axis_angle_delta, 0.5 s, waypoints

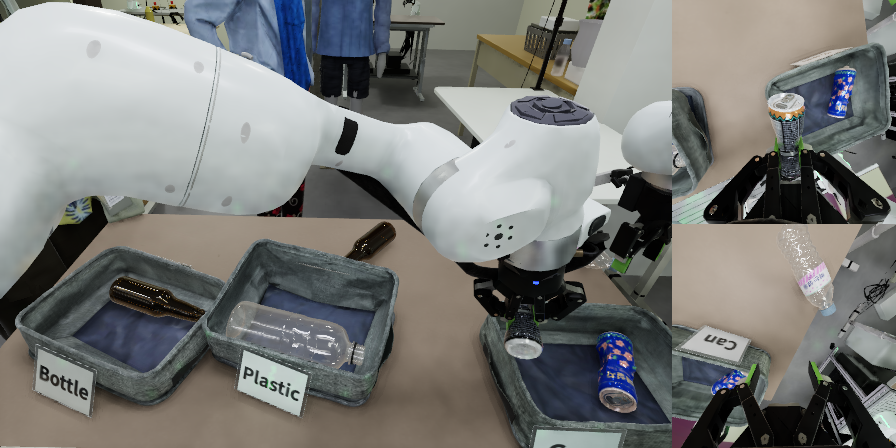R 503 -560 121, -3 -5 -100, 39 -92 4, 83. L 336 -276 143, 13 -25 -96, -26 -94 21, 26. Camera -46 7 580, 82 -1 -57, 0 -100 2

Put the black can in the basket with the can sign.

right position: 7.2 -4.3 -2.8; rotation: 0.12 -0.02 0.99 21.0; gripper: 8.2
left position: -2.8 -8.2 -2.7; rotation: -0.21 0.28 0.94 8.7; gripper: 2.6
